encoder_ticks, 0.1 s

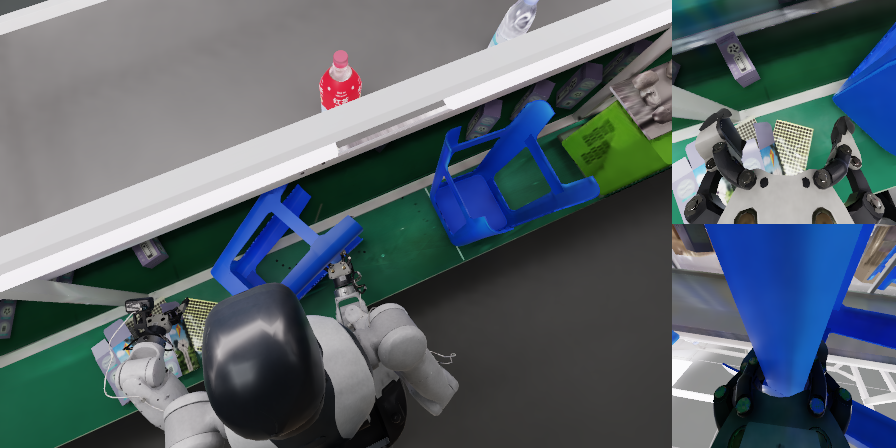R joints -129 -74 73 -122 90 -31 22, 315 -210 210, 99 -11 7, 11 99 -10, 41. L joints 110 -79 -123 -133 51 -30 -61, 354 349 222, 78 -22 -59, -28 -96 -2, 120. Camera 101 -136 1336, 24 -10 -97, -40 -92 0
584,1204,2874,658,3073,1692,2296,41,3296,1146,652,531,2629,1704,1353,120

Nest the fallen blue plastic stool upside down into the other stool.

581,1205,2873,645,3067,1689,2285,0,3296,1146,652,531,2629,1704,1353,120
